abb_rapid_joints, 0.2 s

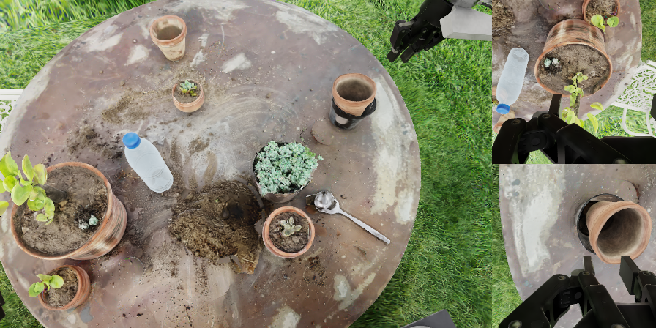R joints -16 21 -6 -96 17 114 -20, 621 -493 235, 5 23 -97, 16 96 23, 35. L joints 4 -64 8 -161 3 126 6, 344 366 389, 48 -1 -88, -2 100 -2, 89. Camera 220 34 841, 39 -14 -91, -34 -94 0
T_ROB_R: MoveAbsJ [-16.1,21.0,-6.1,-96.1,16.8,113.7,-20.5], vmax, fine, tool0;
T_ROB_R: g_MoveTo 34.6;
T_ROB_L: MoveAbsJ [4.1,-63.6,7.5,-160.8,2.7,125.6,5.6], vmax, fine, tool0;
T_ROB_L: g_MoveTo 88.8;

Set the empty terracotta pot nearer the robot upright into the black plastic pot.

T_ROB_R: MoveAbsJ [-15.4,20.1,-6.6,-96.8,16.1,113.2,-19.8], vmax, fine, tool0;
T_ROB_R: g_MoveTo 34.4;
